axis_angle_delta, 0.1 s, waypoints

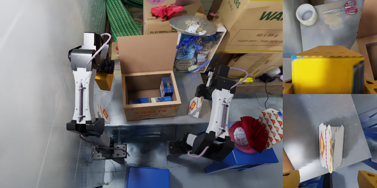R 228 -328 215, 31 -14 -94, -37 -93 1, 59. L 345 200 361, 55 -1 -84, -16 -98 -9, 57. Camera -141 39 927, 49 -2 -87, -6 -100 -1

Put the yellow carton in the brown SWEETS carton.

right position: 0.1 -0.3 -2.2; rotation: -0.05 -0.95 0.30 1.8; gripper: 5.8
left position: -1.6 -1.9 2.8; rotation: 0.31 -0.31 0.90 3.5; gripper: 5.1
